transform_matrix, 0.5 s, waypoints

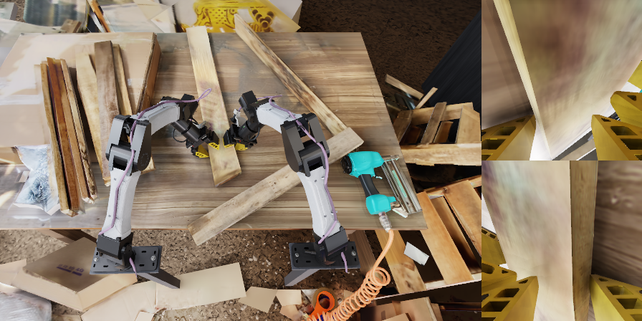R 408 -22 24, -8 57 -82, 14 -80 -58, 43. L 389 55 27, -25 -61 -75, 21 -79 57, 48. Camera -162 -50 903, 50 0 -87, -2 -100 -1
right matrix: 0.987 0.139 -0.082 0.408 0.161 -0.805 0.571 -0.022 0.013 -0.577 -0.817 0.024; gripper: 0.043
left matrix: 0.946 0.206 -0.249 0.389 0.013 -0.793 -0.609 0.055 -0.323 0.573 -0.753 0.027; gripper: 0.048

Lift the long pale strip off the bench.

right matrix: 0.985 0.151 -0.086 0.406 0.172 -0.777 0.606 -0.012 0.024 -0.611 -0.791 0.050; gripper: 0.044
left matrix: 0.957 0.175 -0.231 0.392 -0.010 -0.777 -0.630 0.044 -0.290 0.605 -0.742 0.051
